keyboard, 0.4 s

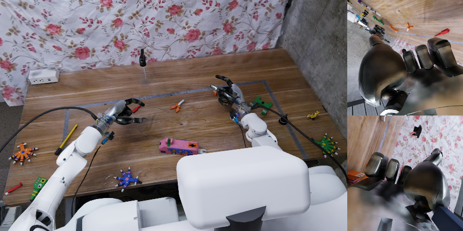R 182 901 896, -89 -25 39, -28 -37 -88, 95, tips -10 -119 240, -14 -235 238, 9 -149 145, 31 -152 139, 49 -153 126. L -128 895 716, 89 43 14, -21 12 97, 71, tips -40 132 229, -42 217 226, -17 158 128, 3 162 122, 21 171 111. Camera 1060, 0 78 62, 100 0 0

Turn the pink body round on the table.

L> d18 r9 s27 i2 e8 j14
